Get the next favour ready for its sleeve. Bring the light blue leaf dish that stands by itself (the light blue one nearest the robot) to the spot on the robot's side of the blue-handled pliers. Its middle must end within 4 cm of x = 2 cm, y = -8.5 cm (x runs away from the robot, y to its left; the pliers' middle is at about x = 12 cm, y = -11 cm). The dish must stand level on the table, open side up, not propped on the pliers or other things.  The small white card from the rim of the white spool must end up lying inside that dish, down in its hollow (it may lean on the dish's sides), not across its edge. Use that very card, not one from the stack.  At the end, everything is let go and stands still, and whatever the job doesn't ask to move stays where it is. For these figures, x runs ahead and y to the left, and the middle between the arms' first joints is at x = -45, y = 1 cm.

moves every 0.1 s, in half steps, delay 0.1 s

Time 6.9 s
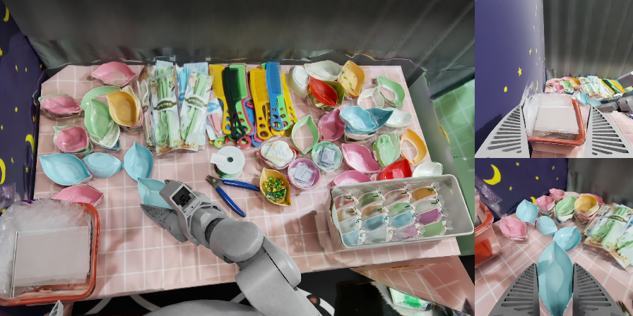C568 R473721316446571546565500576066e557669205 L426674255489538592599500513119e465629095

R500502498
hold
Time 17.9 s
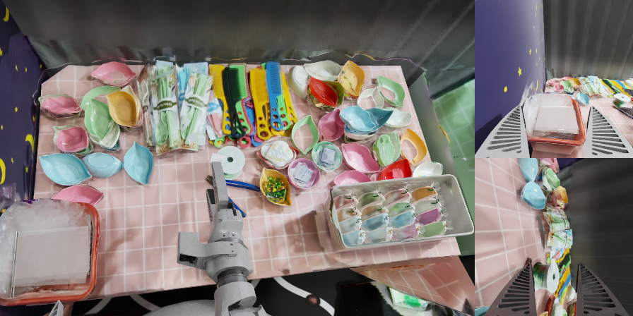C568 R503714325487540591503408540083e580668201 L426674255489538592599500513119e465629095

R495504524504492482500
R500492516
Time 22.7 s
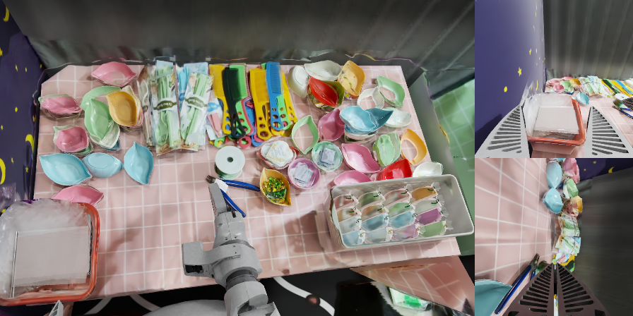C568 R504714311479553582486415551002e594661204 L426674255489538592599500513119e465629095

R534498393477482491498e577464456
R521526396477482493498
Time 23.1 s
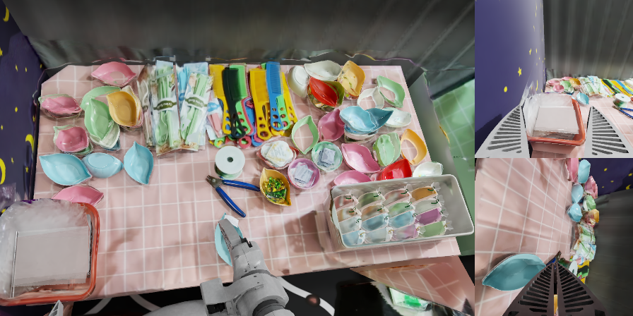C568 R510715293474564572477424560002e607655198 L426674255489538592599500513119e465629095

R504552460492494499498
R501550474e498512466
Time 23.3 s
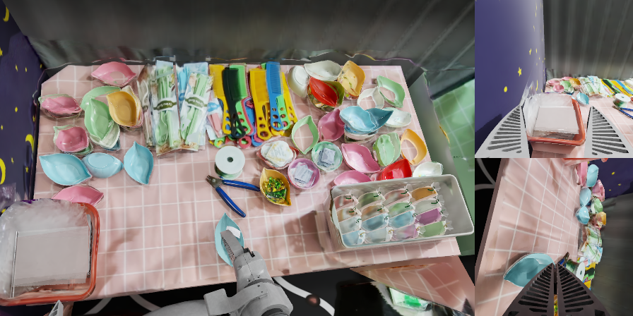C568 R510720289472566570476425562002e608655195 L426674255489538592599500513119e465629095

R502544484e492516467
R496534483
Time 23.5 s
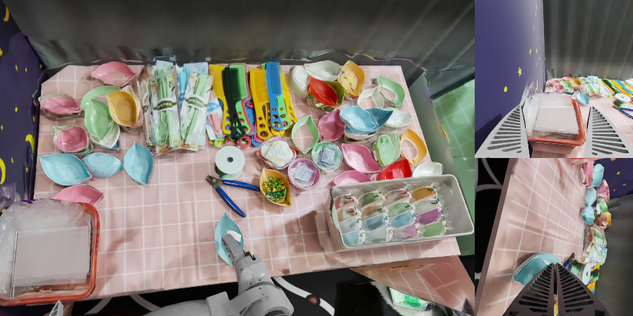C568 R511724289473567569475426562002e608655192 L426674255489538592599500513119e465629095

R493514491
R494502497
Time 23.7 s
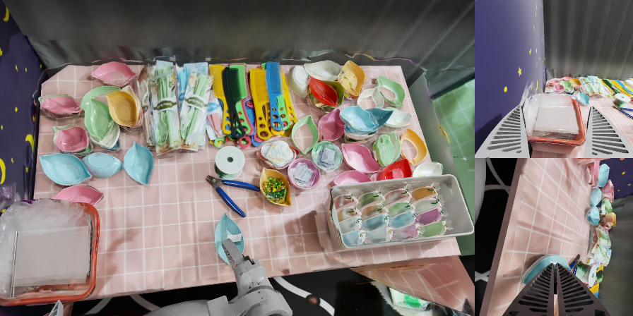C568 R511725288472567569475426562002e608656191 L426674255489538592599500513119e465629095

R494502497
R494502497
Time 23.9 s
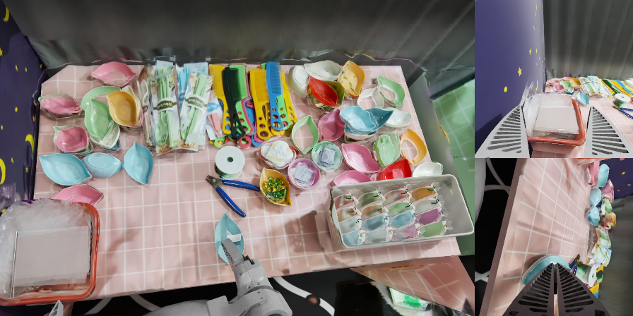C568 R511725288472567569475426562002e608656191 L426674255489538592599500513119e465629095

R496502498
R496502498
hold
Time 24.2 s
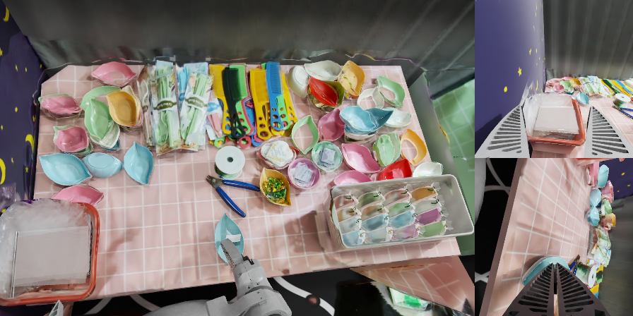C568 R511725288472567569475426562002e608656191 L426674255489538592599500513119e465629095

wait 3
R500500498500500500514
R500498498500500500510
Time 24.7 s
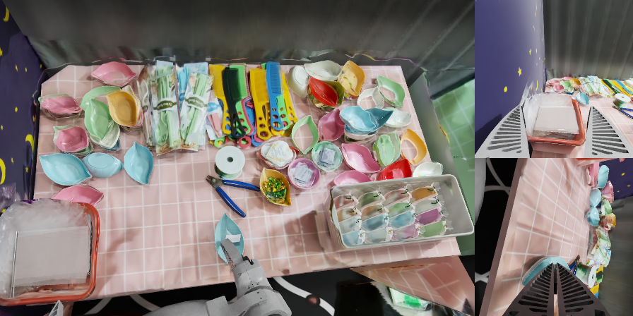C568 R511725288472567569475426562004e608656191 L426674255489538592599500513119e465629095

R508478483500500500508
R516458468
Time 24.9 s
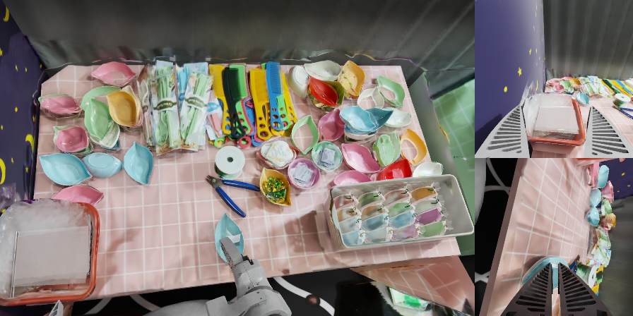C568 R511723286471567569475426562011e609655191 L426674255489538592599500513119e465629095

R536442466508508501500
R547432471514516504500e518492444
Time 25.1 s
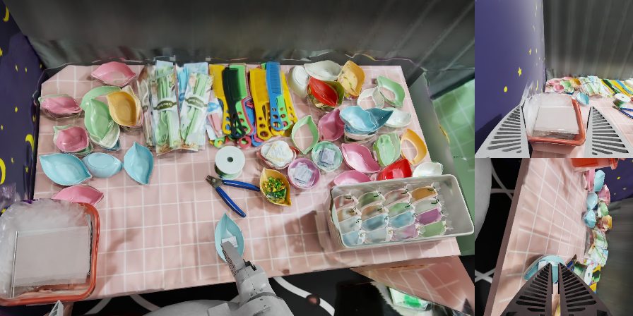C568 R513717283472565571476424560011e611654188 L426674255489538592599500513119e465629095

R545446475511516505500e511498439
R539464474508514505500
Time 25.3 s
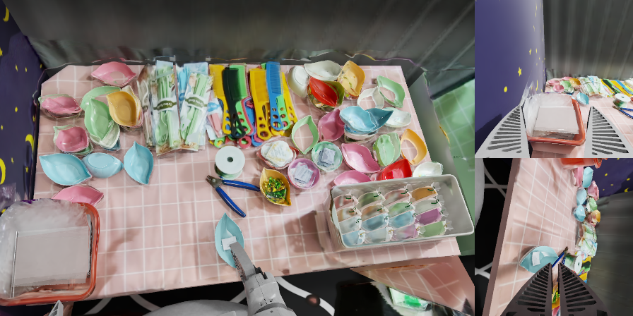C568 R517711281475561576481421558011e612653183 L426674255489538592599500513119e465629095

R524480486504508500500
R511492495
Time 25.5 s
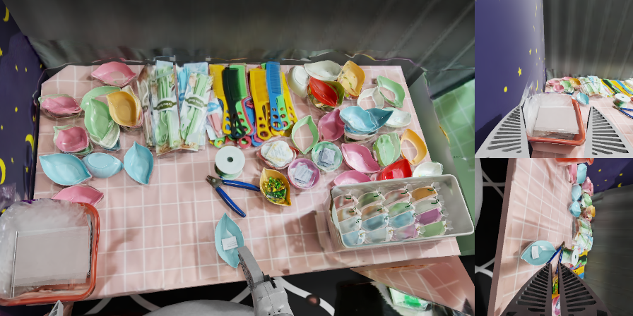C568 R520708280477559578483419556011e613653180 L426674255489538592599500513119e465629095

Re499502490
R502496502
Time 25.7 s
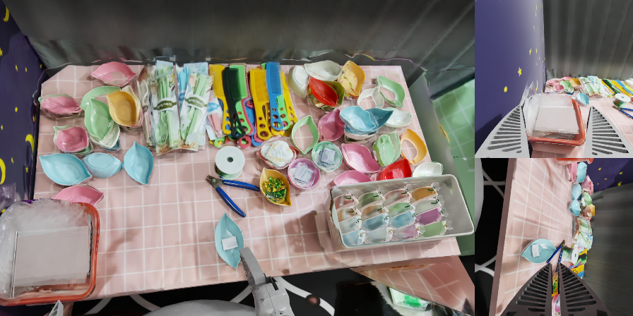C568 R521708280478559578483419557011e613653180 L426674255489538592599500513119e465629095

hold
hold
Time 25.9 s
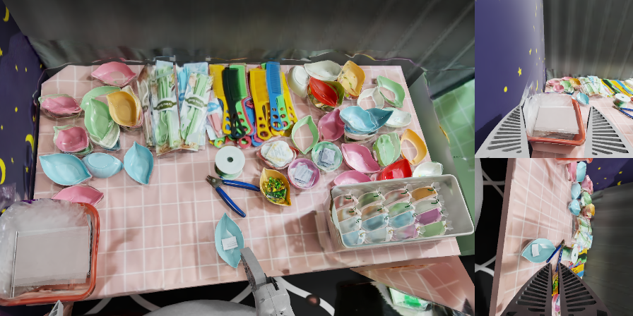C568 R520708280478559577483419557011e613653179 L426674255489538592599500513119e465629095

hold
hold
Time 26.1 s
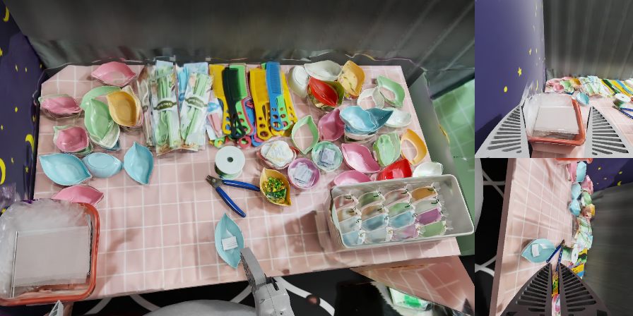C568 R520708280478559577483419557011e613653179 L426674255489538592599500513119e465629095

hold
hold
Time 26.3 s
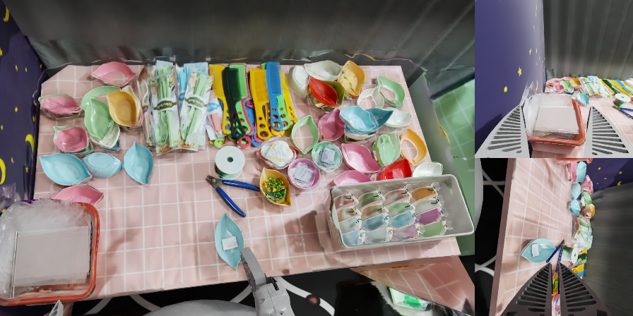C568 R520708280478559577483419557011e613653179 L426674255489538592599500513119e465629095

hold
hold
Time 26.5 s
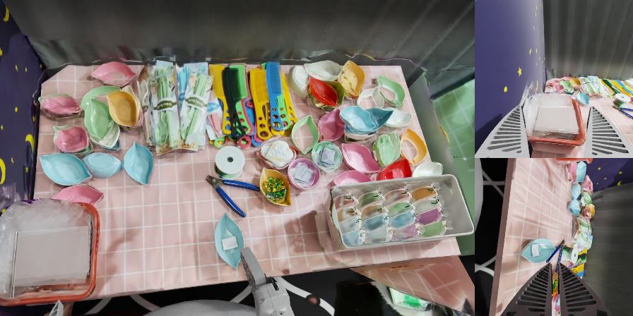C568 R520708280478559577483419557011e613653179 L426674255489538592599500513119e465629095

hold
hold
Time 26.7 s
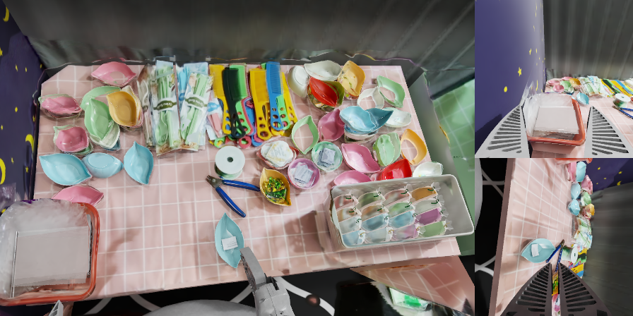C568 R520708280478559578483419557011e613653179 L426674255489538592599500513119e465629095

hold
hold
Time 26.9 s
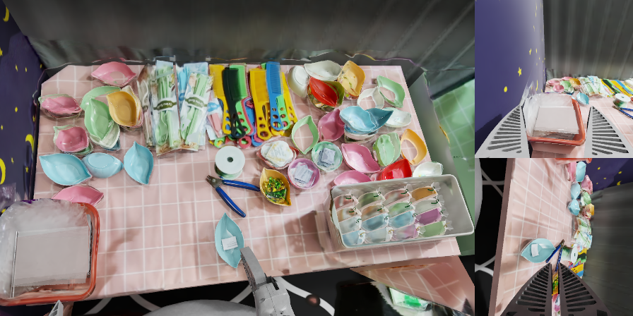C568 R520708280478559578483419557011e613653179 L426674255489538592599500513119e465629095

hold
hold
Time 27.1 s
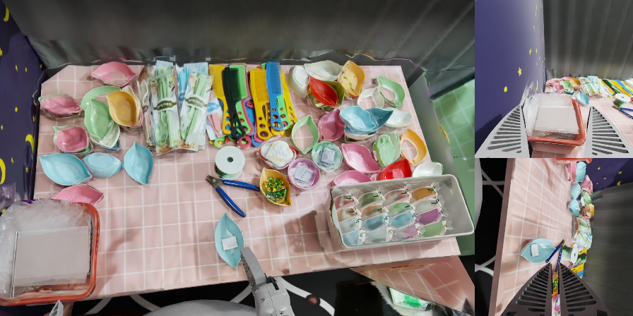C568 R520708280478559578483419557011e613653179 L426674255489538592599500513119e465629095

done
